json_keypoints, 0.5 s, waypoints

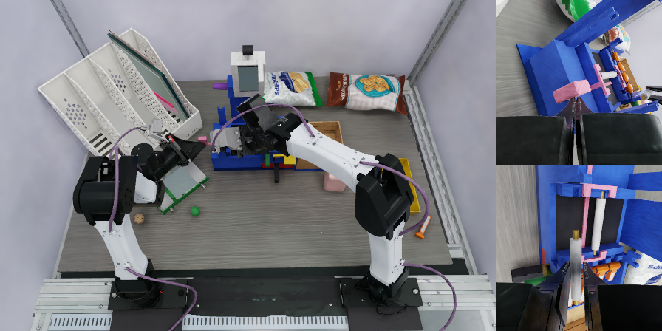R 387 25 153, 40 43 -81, 88 7 47, 11. L 418 180 105, 79 -61 -8, -34 -55 76, 0. Camera -140 21 964, 49 2 -87, -1 -100 -2
{"right": {"points": [339.1, -27.3, 250.0, 373.5, 23.5, 145.6, 400.9, 25.6, 160.4]}, "left": {"points": [323.3, 253.4, 115.1, 414.7, 175.0, 113.0, 421.5, 186.0, 97.7]}}

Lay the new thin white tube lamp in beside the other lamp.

{"right": {"points": [367.2, 0.8, 238.0, 391.2, 56.3, 133.8, 410.2, 56.3, 140.1]}, "left": {"points": [323.3, 253.5, 115.1, 414.7, 175.1, 113.0, 421.5, 186.1, 97.7]}}
